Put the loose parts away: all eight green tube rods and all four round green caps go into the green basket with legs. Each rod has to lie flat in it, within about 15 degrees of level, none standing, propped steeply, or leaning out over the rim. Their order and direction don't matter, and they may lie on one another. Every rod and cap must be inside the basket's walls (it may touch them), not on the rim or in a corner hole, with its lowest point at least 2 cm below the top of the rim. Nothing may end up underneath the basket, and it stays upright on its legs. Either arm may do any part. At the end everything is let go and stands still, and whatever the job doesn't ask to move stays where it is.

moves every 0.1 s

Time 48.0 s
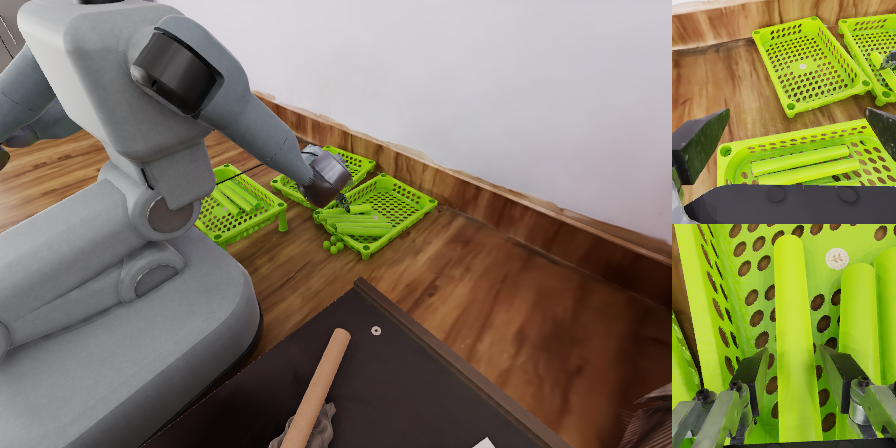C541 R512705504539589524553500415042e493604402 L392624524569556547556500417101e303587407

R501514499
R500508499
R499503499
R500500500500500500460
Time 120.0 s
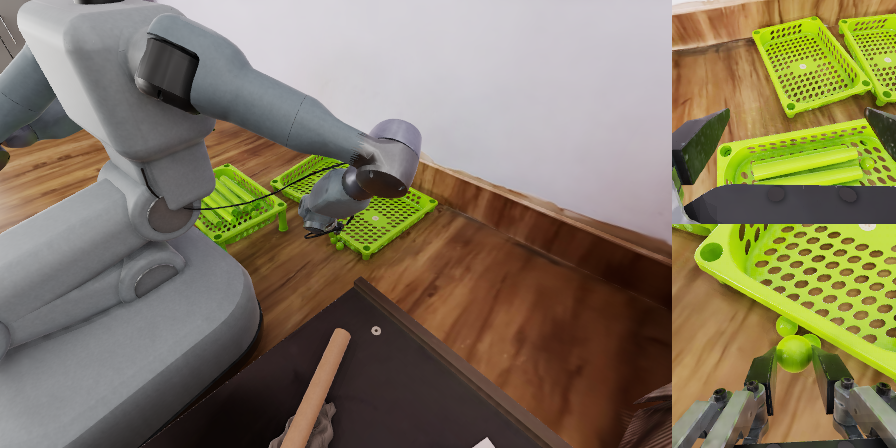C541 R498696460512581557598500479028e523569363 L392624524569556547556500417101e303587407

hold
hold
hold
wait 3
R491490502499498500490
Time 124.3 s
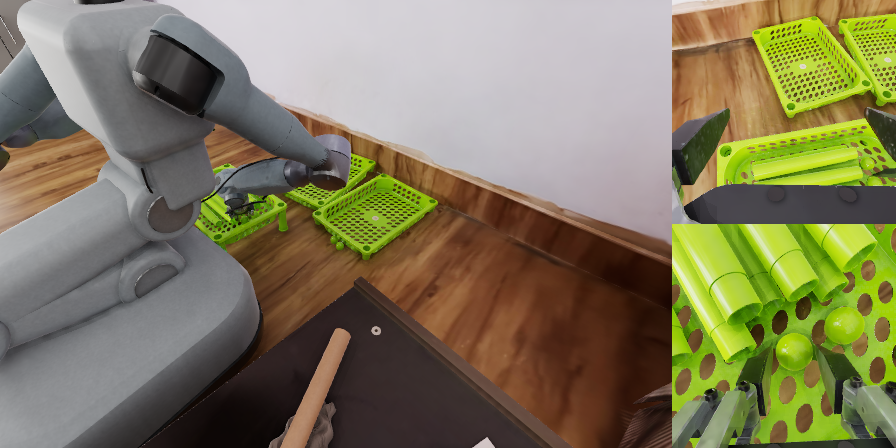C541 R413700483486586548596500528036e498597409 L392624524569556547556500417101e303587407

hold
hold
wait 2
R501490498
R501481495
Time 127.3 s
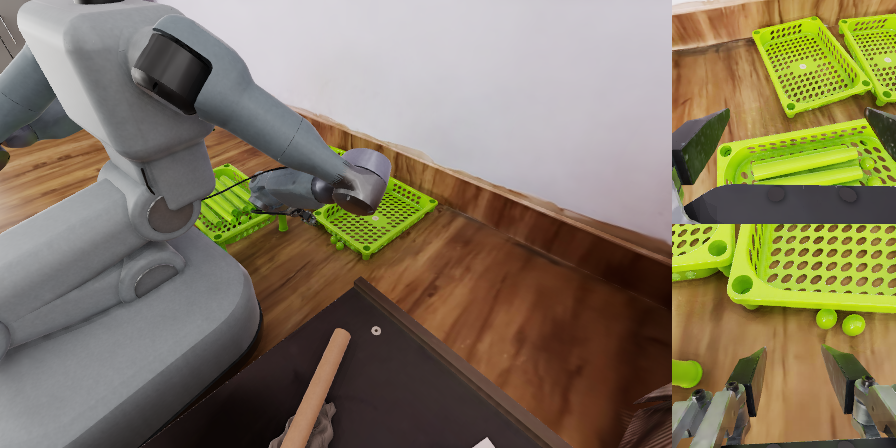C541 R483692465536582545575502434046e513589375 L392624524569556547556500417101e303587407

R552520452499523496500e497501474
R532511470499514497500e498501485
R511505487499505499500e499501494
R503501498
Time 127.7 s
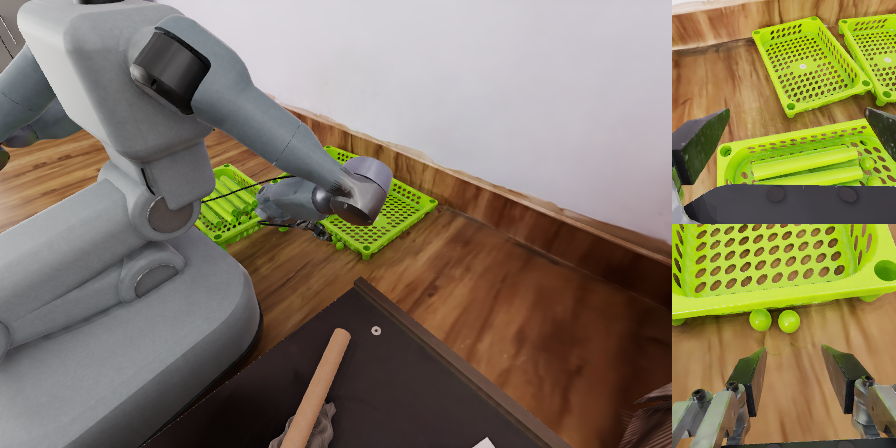C541 R494696455546581537563500423046e513589369 L392624524569556547556500417101e303587407

hold
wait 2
R507511504
R513521508
R516526510
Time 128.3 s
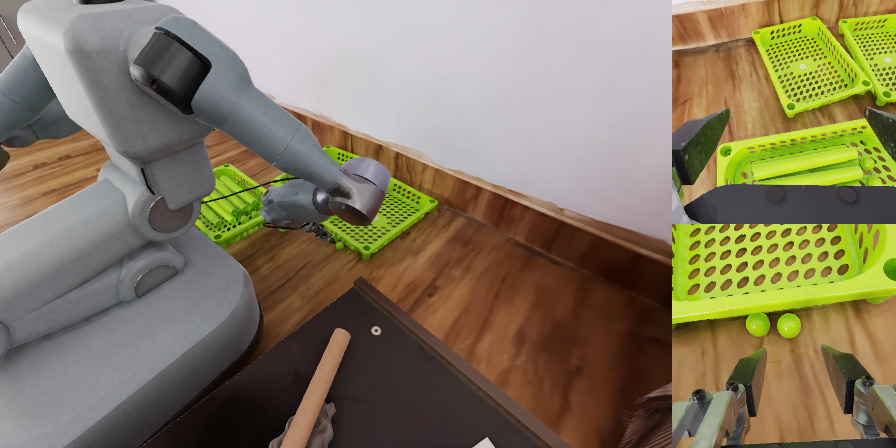C541 R497699456546581537563500422046e512590370 L392624524569556547556500417101e303587407

R517528510
R516526510
R516524509
R513521508
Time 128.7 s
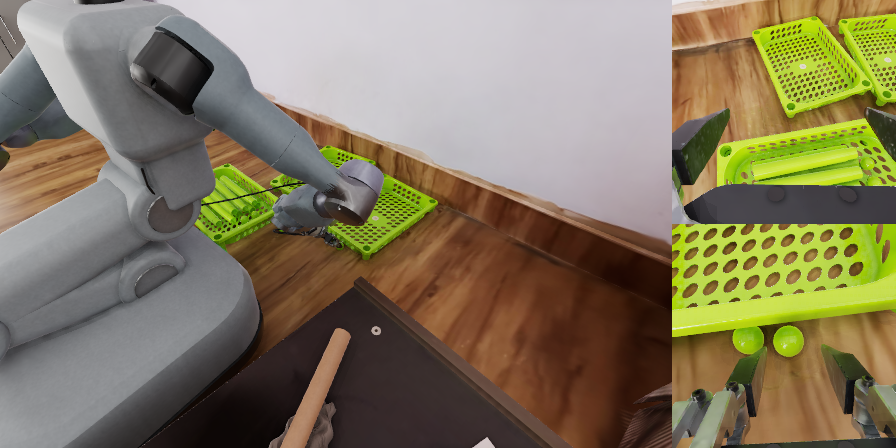C541 R504710461546581537563500422046e509593374 L392624524569556547556500417101e303587407

R511518506
R508514504
R506511504
R502507502
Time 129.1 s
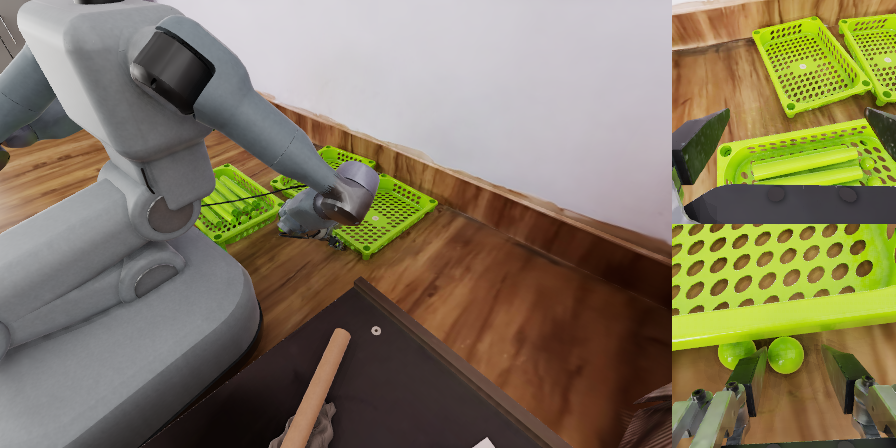C541 R507715463546581537563499422046e508595376 L392624524569556547556500417101e303587407

R500503501
R498501500500500500460
R498501500500500500460
R498501500500500500466
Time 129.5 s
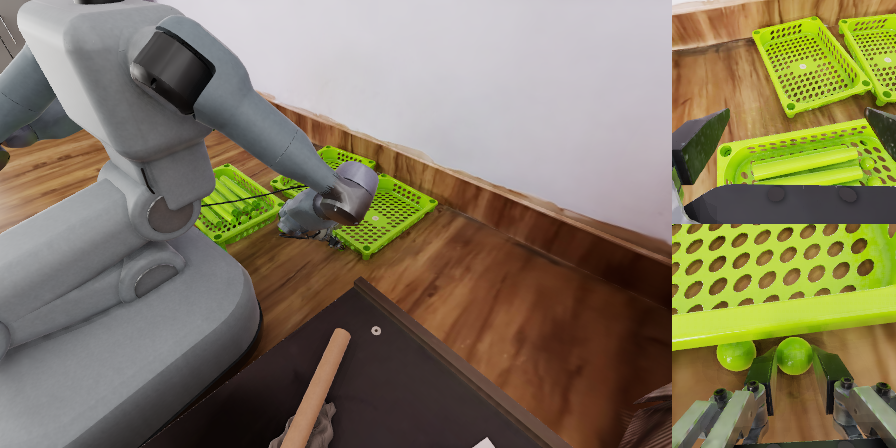C541 R507716463546581537563499422028e508596377 L392624524569556547556500417101e303587407

R499500500500500500474
R499500500500500500474
R499500500500500500474
R494490496
R489480492
R484473491
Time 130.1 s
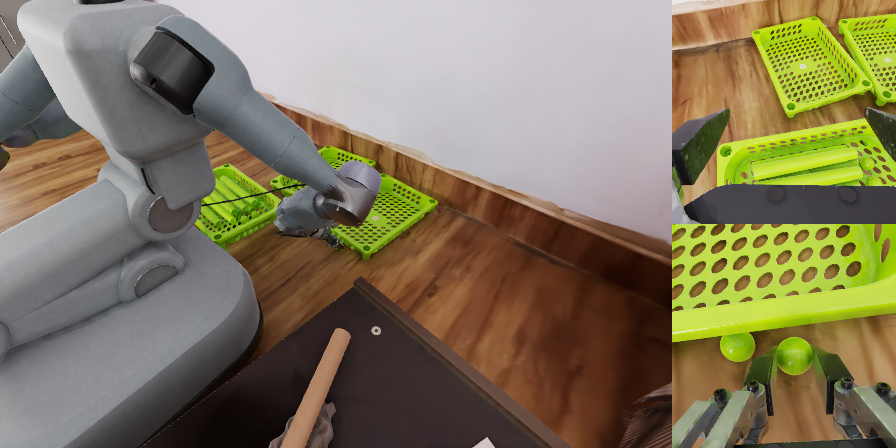C541 R505711460547581536562499422028e509594374 L392624524569556547556500417101e303587407

R483470492
R486467495500498502490
R490465499499496502490
R496477502500497501490
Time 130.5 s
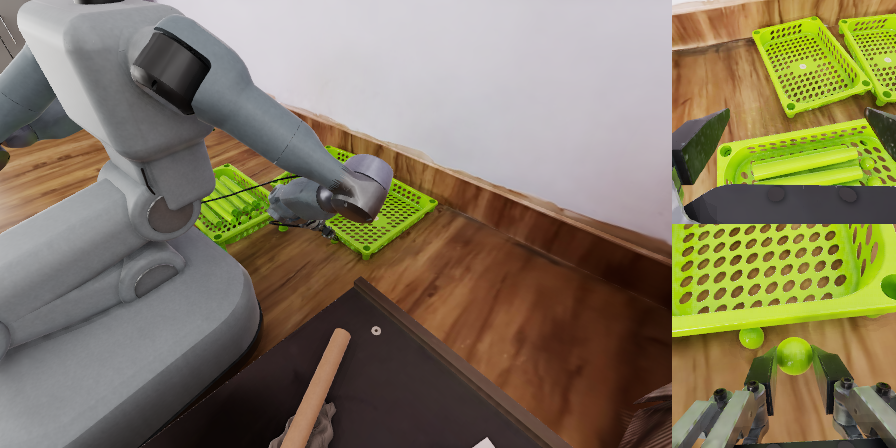C541 R501699458545581537564499423028e513588370 L392624524569556547556500417101e303587407

R496492502
R498500499
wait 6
R491489505498497501490
R484479509497495502490
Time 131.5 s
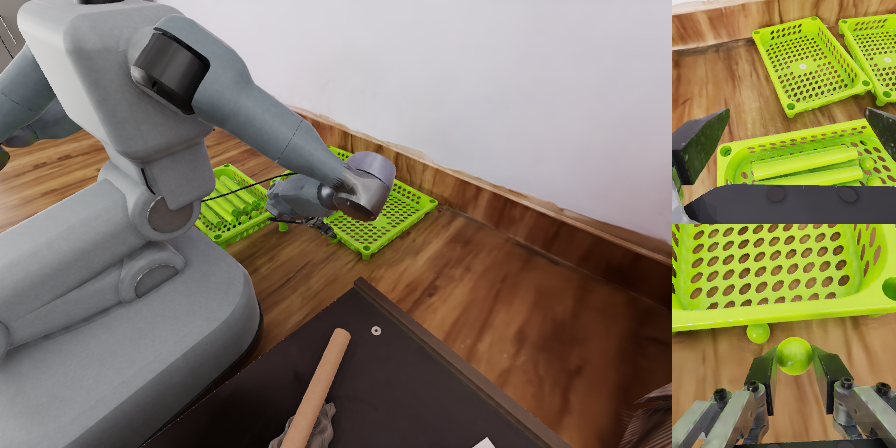C541 R499697458544582536566498425028e514587370 L392624524569556547556500417101e303587407

R479473515498494502490
R478475515498494502490
R475477516498494502490
R475478518499494502490
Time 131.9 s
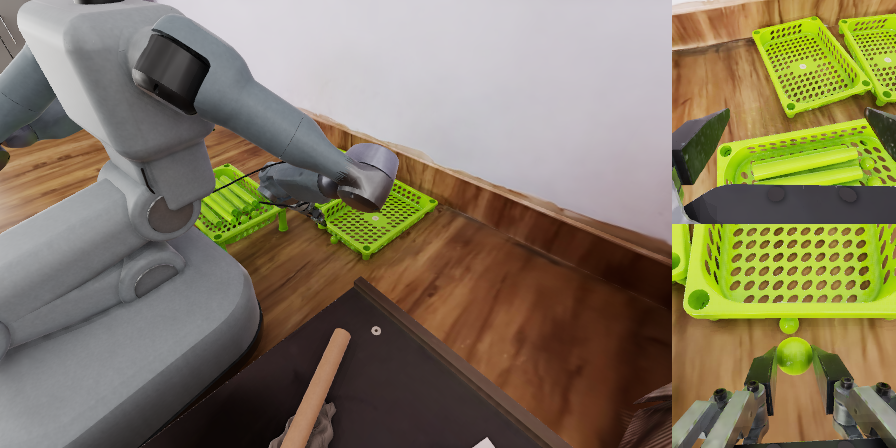C541 R489687463537585536573497432028e516585374 L392624524569556547556500417101e303587407

R473481518499493502490
R473483518498493502490
R472485519498494502490
R472486520498494502490
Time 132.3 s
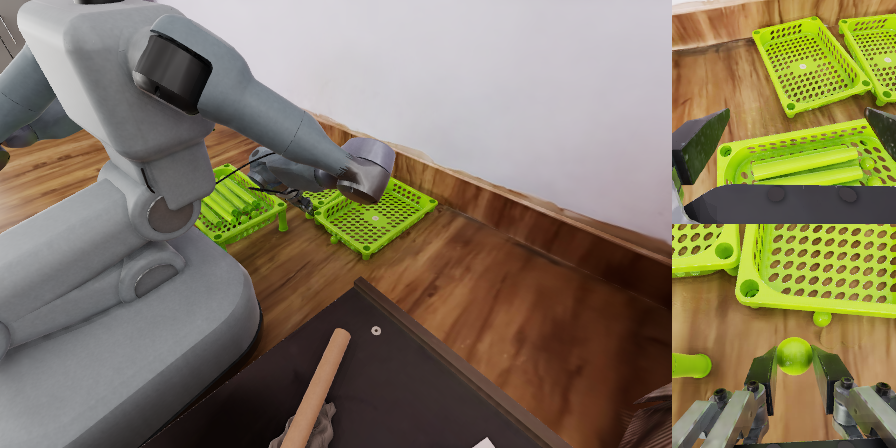C541 R477681470531588536579497439028e515586382 L392624524569556547556500417101e303587407

R471489519498494502490
R472491519498494501490
R472493518498494501490
R472495519498494502490e494501531
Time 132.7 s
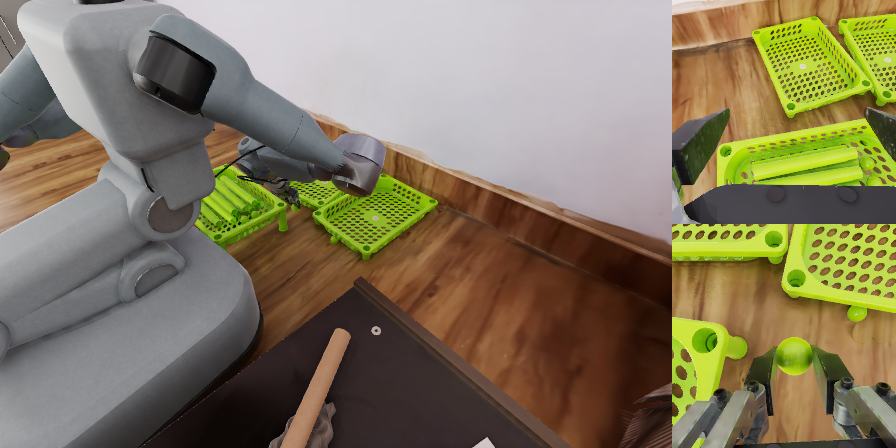C541 R464678476525590536585498447028e512588391 L392624524569556547556500417101e303587407

R473497519497494502490e493499532
R474498519498494501490
R473500518498494501490
R472501517497494501490
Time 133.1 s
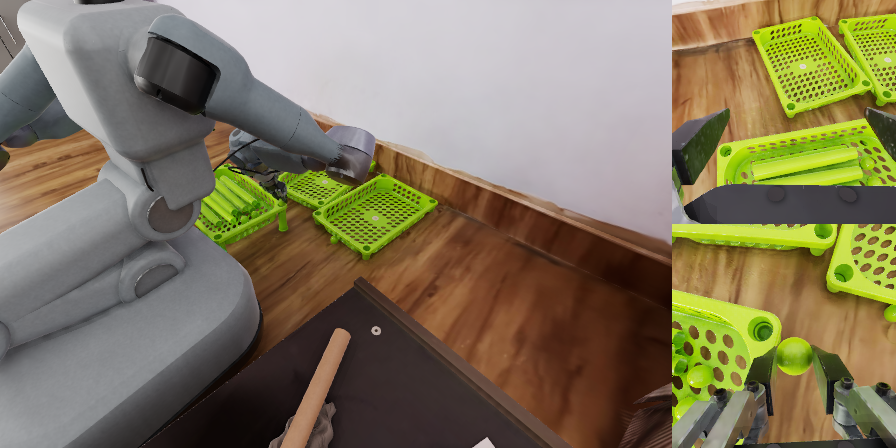C541 R452678483519592534589499455028e508589403 L392624524569556547556500417101e303587407

R473501518497494501490e488498532
R474501519498494501490e488497532
R475504519498494501490
R473507517497494501490
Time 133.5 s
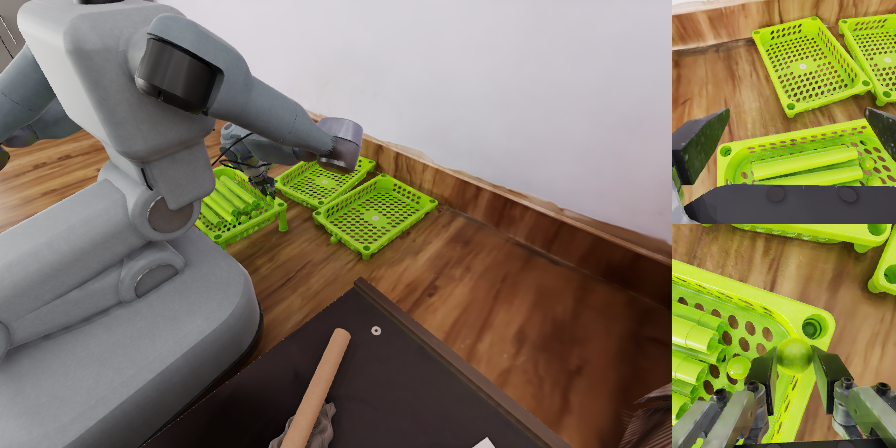C541 R441679489514593533593499462028e503589413 L392624524569556547556500417101e303587407

R474511517497494501490
R475514516497495502490
R484523510498496501490
R490530506
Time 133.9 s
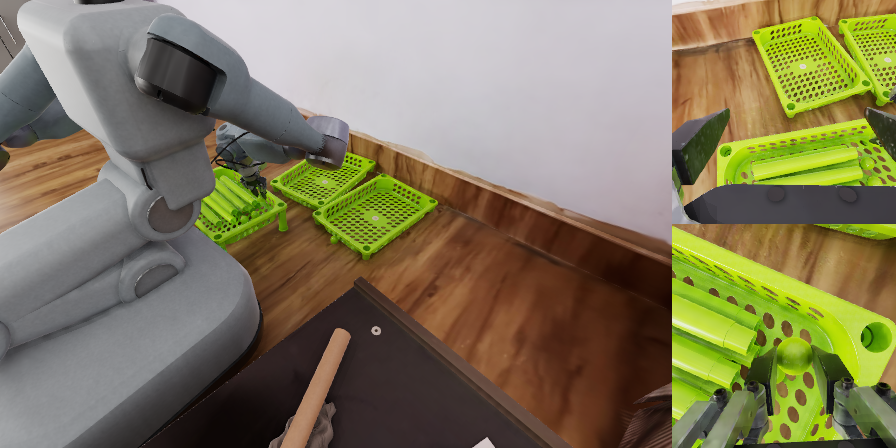C541 R430686496509595531595501470028e496592421 L392624524569556547556500417101e303587407

R497533500
R500531500
R502526500
R502521499
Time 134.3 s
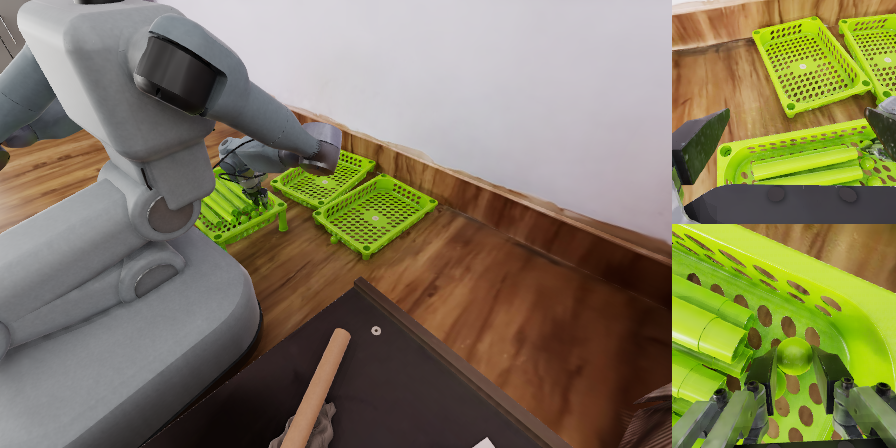C541 R430697496509595530595500470028e492596420 L392624524569556547556500417101e303587407

R500515500
R500510500e494510493
R500505501499500500514e496508493
R500502499499500501509
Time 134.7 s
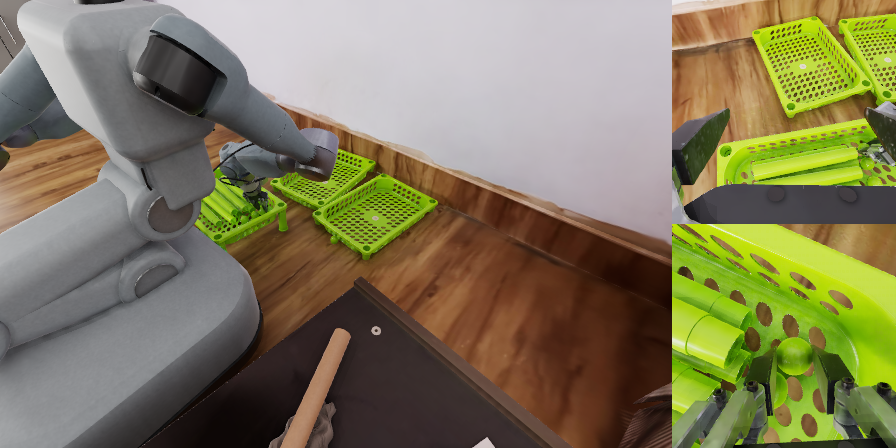C541 R430700496509595530596500471032e490598419 L392624524569556547556500417101e303587407

R501501499499500500507
hold
hold
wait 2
R500490499
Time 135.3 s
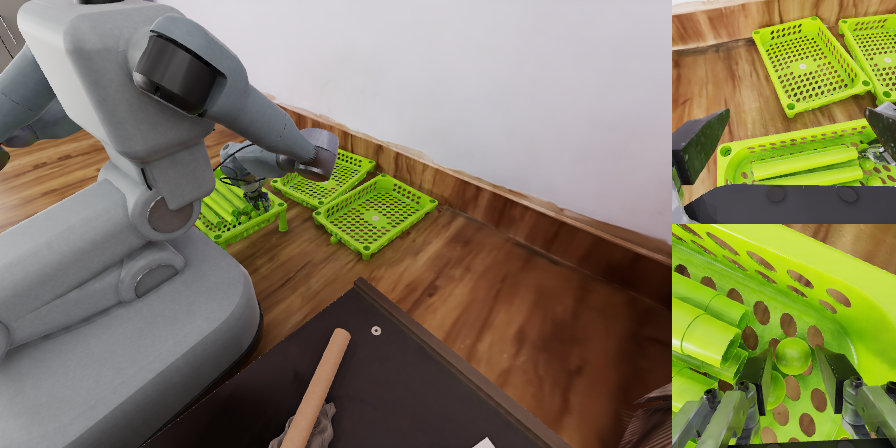C541 R430700495509595529596500471036e490598419 L392624524569556547556500417101e303587407

R500480498
R502468499
R506461500
R512458499502500500510
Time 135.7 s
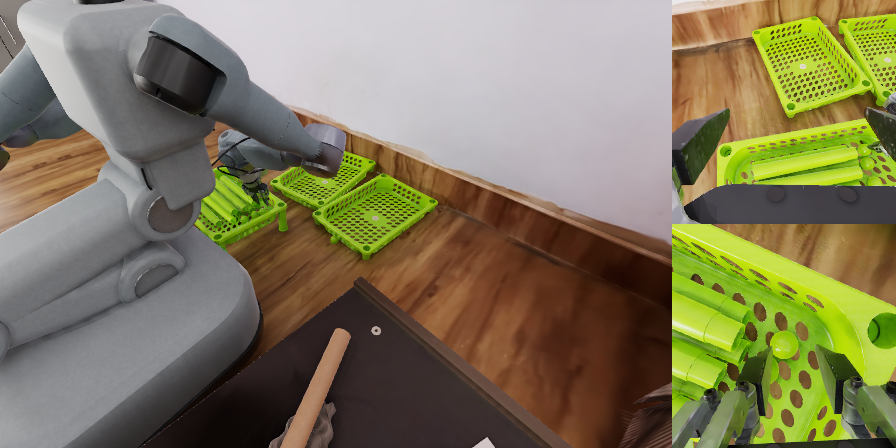C541 R432688494510595529595499470038e495595418 L392624524569556547556500417101e303587407

R515457497502500501510
R520458494501500501508
R523457495
R514473498
